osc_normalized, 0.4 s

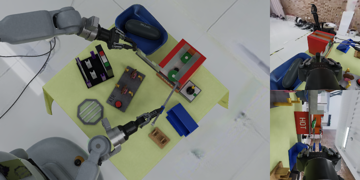R 584 -151 130, 98 -22 -3, 3 2 100, 33. L 688 114 181, 52 -67 -53, -79 -61 0, 19. Camera 361 -228 1448, 15 16 -98, 72 -69 0

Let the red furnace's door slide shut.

[-0.071, -0.015, 0.005, 0.000, 0.000, 0.000, 0.56, 0.000, 0.000, 0.000, 0.000, 0.000, 0.000, 0.75]
